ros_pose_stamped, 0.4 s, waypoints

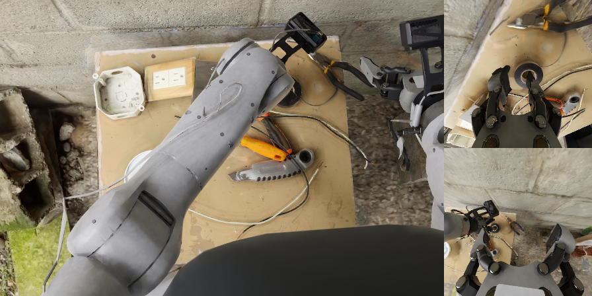R 457 -243 252, 81 12 -57, 14 -99 -1, 121. L 480 -83 22, 23 -26 -94, -74 -67 0, 31. Camera 192 38 1065, 16 -1 -99, -4 -100 0
right_pose: {position: {x: 0.4572, y: -0.2431, z: 0.2523}, orientation: {x: -0.884, y: -0.061, z: -0.462, w: 0.037}}
right_gripper: {position: 0.1206}
left_pose: {position: {x: 0.4802, y: -0.0832, z: 0.0225}, orientation: {x: 0.899, y: -0.401, z: 0.158, w: 0.072}}
left_gripper: {position: 0.0307}

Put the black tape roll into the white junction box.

left_pose: {position: {x: 0.4795, y: -0.0847, z: 0.0184}, orientation: {x: 0.899, y: -0.403, z: 0.157, w: 0.072}}
left_gripper: {position: 0.0300}
